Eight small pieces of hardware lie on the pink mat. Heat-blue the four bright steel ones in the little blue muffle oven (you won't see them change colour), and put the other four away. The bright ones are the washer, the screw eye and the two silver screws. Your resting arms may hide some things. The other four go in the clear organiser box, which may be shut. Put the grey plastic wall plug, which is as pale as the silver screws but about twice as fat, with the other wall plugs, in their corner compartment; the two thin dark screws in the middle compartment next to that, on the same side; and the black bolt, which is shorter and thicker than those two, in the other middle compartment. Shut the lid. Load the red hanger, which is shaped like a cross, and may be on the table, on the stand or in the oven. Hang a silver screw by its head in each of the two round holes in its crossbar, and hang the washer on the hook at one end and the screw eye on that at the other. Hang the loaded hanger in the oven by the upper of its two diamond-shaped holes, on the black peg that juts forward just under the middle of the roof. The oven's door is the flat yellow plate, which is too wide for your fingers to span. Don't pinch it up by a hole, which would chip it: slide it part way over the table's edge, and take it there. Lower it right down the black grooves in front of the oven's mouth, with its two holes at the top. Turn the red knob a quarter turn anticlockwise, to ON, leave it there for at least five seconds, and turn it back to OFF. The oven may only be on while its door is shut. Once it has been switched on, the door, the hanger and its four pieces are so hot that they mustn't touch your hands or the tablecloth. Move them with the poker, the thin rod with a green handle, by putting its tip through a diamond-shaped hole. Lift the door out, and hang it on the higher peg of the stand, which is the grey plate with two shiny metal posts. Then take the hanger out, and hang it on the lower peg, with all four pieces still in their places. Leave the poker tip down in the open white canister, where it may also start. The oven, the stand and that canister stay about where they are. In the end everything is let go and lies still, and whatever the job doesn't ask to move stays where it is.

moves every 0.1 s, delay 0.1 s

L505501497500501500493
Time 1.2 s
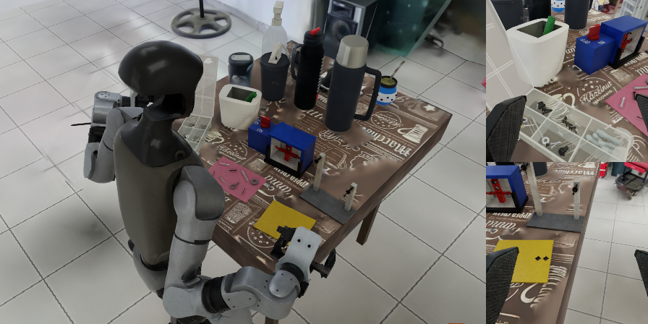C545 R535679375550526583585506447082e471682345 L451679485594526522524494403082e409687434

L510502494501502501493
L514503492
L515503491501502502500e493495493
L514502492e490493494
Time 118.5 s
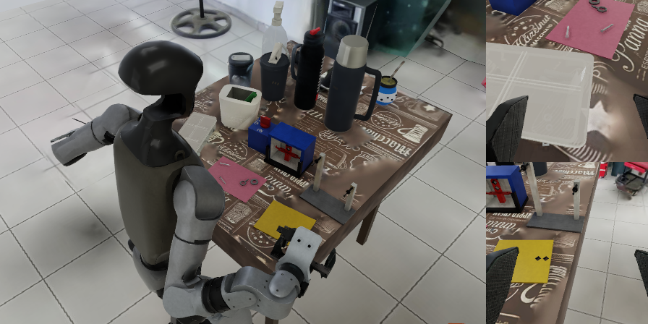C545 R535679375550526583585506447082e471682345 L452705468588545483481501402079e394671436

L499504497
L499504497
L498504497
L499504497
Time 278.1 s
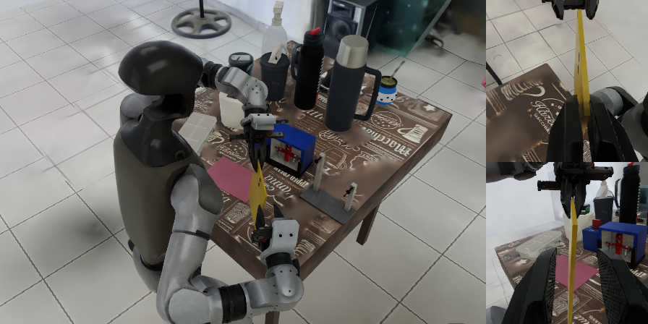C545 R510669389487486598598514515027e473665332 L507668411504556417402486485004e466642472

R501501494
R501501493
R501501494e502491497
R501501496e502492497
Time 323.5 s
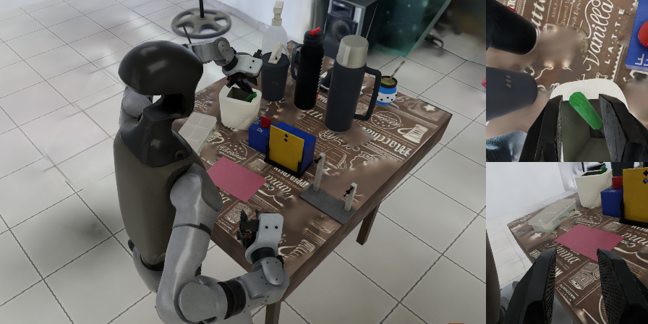C545 R501680394480505598595526518027e475656329 L508680506557581512463539416026e441642480

L494494504489496493500
L494495504490496493500
L493495505490496493500
L495494504492497493500
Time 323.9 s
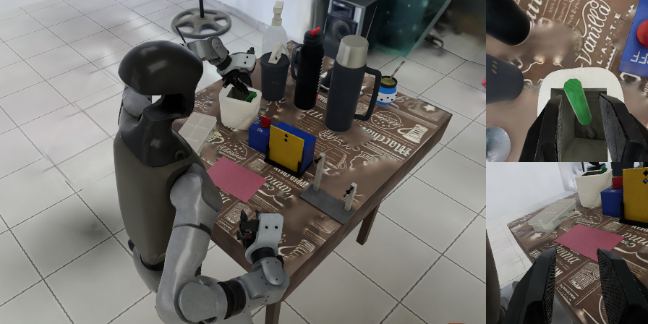C545 R501680394480505598595526518027e475656329 L505682507560580505471528408026e440644480

L496493504493498493500
L496493504494498493500
L496493504494498493500
L496493503495498493500
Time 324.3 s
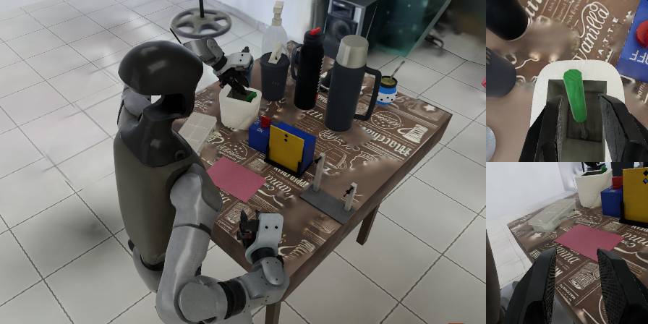C545 R501680394480505598595526518027e475656329 L503683509564577500476520405026e438645480

L497493503495499494500
L498492503496499494500
L498493503497499494500
L498494502497499494500
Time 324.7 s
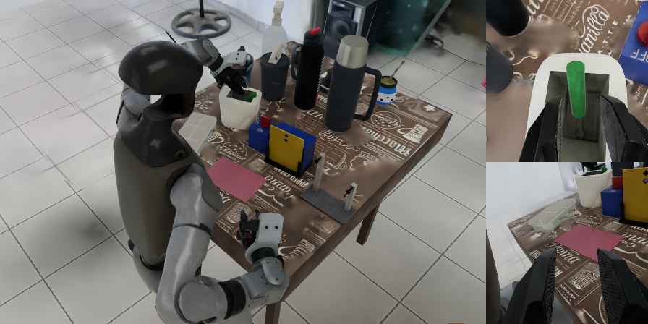C545 R501680394480505598595526518027e475656329 L502684510567575497479515403026e437646480

L497493503497499494500
L497492504497499494500
L497492503497499494500
L498491503498500494500
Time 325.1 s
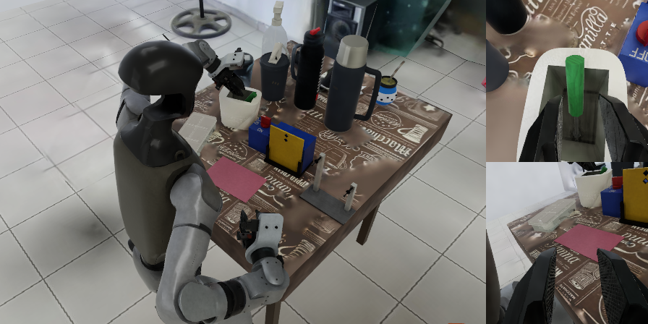C545 R501680394480505598595526518027e475656329 L501685510569572495481511402026e437647480

L498492503498500494500
L497492504497500494500
L497493503497500494500
L499492502498500495500
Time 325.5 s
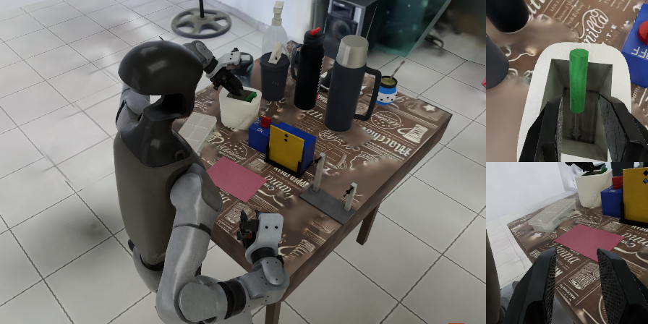C545 R501680394480505598595526518027e475656329 L499686511572570493483508402026e436648480

L501491500500500496500
L501491500500500497500
L501491500
L500492501
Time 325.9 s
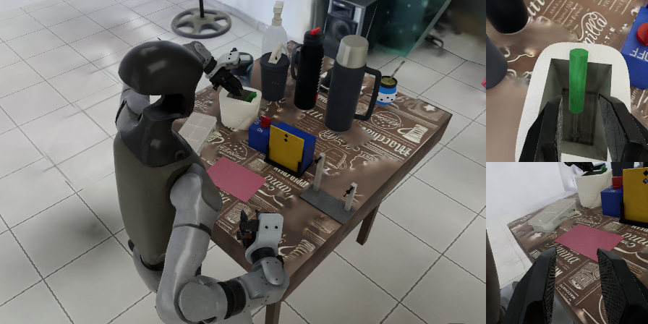C545 R501680394480505598595526518027e475656329 L499686511573568492483507402026e436649480

L500492501
L500491501
L500491501
L501491500501501497500
L501491501501501497500
L501491500501501497500
L500491501
L501491500
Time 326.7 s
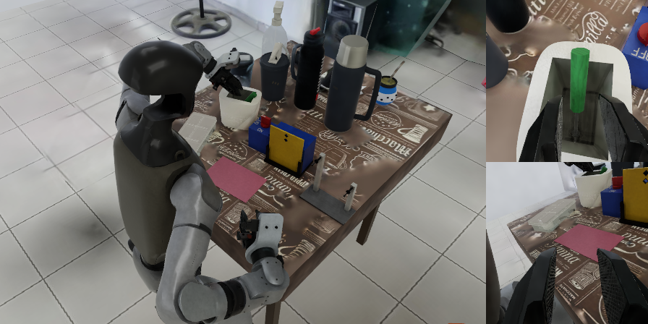C545 R501680394480505598595526518027e475656329 L499686511573568493484507402026e436649480

L500491501
L500492501
L500492501
L500491500
L500491500
L500491500
L500492501
L500492501
L500492501
L500492501
L500492501
L500492501
L501492500
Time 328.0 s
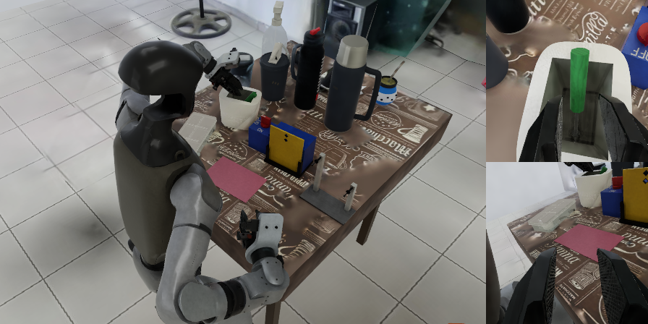C545 R501680394480505598595526518027e475656329 L499686511573568493483507402026e436649480

L501492500
L500493500
L500494500
L500494500
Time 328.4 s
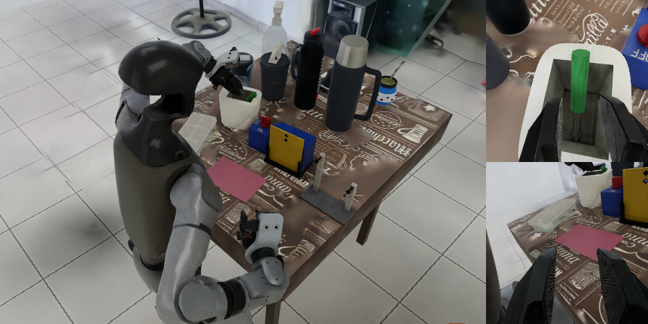C545 R501680394480505598595526518027e475656329 L499685512573568493483507402026e436649480

L500494501
L500494501
L500494501
L500494500
L501494500
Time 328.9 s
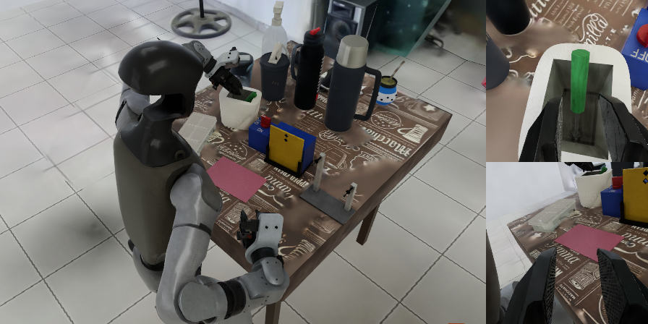C545 R501680394480505598595526518027e475656329 L499685512573568493483507402026e436649480

L501494500
L500494500
L500494500
L500494500
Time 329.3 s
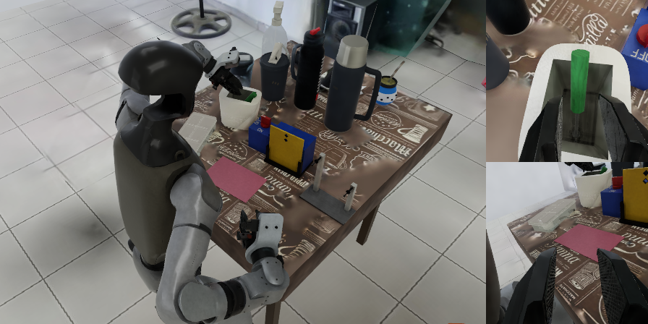C545 R501680394480505598595526518027e475656329 L499685511573568493483507402026e436649480

L500494501
L500494501
L500494501
L500494500
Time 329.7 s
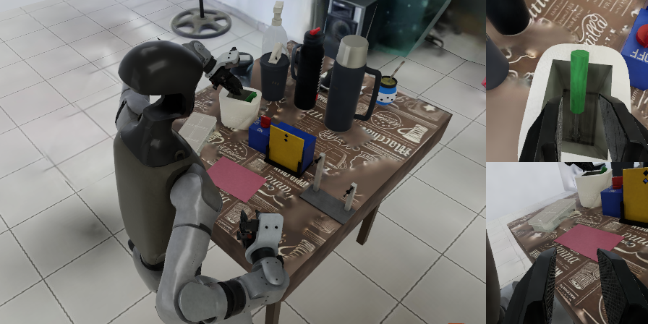C545 R501680394480505598595526518027e475656329 L499685511573568493483507402026e436649480

L500494501
L501495500
L501496500
L501496500
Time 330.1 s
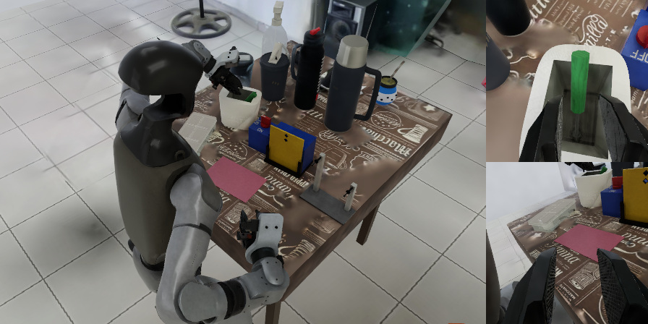C545 R501680394480505598595526518027e475656329 L499685512574567493483508402026e436648480

L500496500
L500496500
L501496500
L500496500
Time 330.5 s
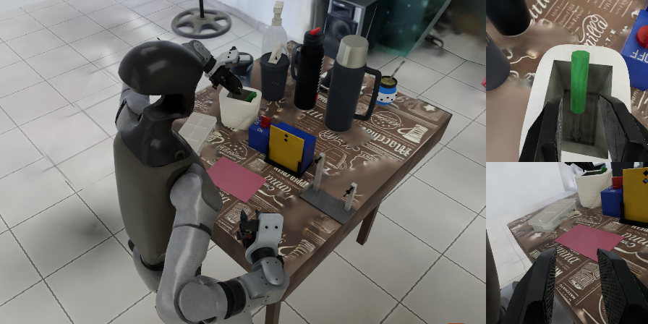C545 R501680394480505598595526518027e475656329 L499685512574567493483508402026e436648480

L501496500
L501496500
L500496500
L501496500
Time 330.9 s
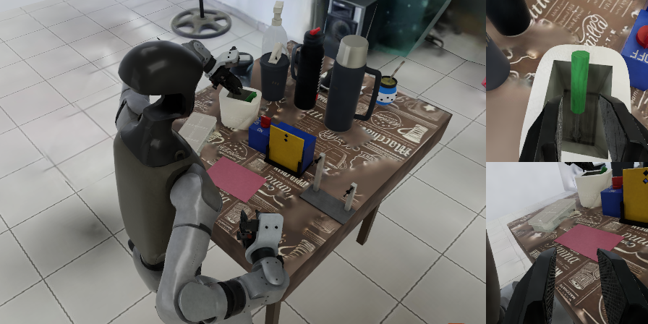C545 R501680394480505598595526518027e475656329 L499685512574567493483508402026e436648480

L501496500
L500496500
L501496500
L501496500
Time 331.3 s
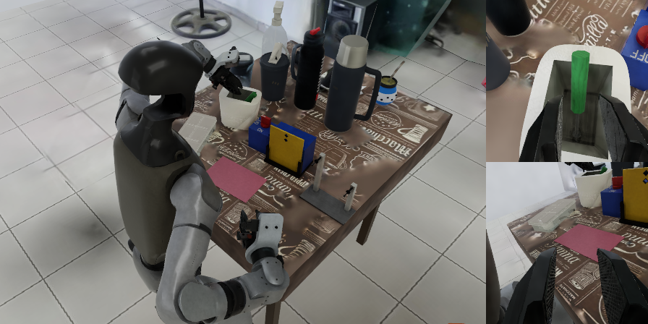C545 R501680394480505598595526518027e475656329 L499685512574567493483508402026e436648480

L500496500
L501496500
L501496500
L500496500
